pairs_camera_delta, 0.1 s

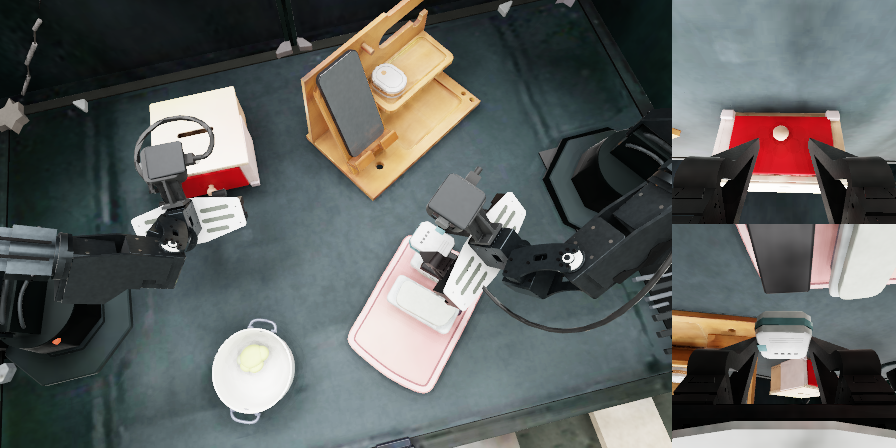R 137 25 571, -46 -9 88, -59 77 -23, 42. L -208 -36 656, -7 -40 91, -98 20 1, 44. Camera 665, -5 -32 -95

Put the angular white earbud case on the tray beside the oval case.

R: position x=+18 y=-34 z=+8 rotation rx=-0.1 ry=+0.0 rz=+1.5 grip=-10 | L: position x=+0 y=+0 z=+0 rotation rx=+0.0 ry=+0.1 rz=+0.0 grip=+1
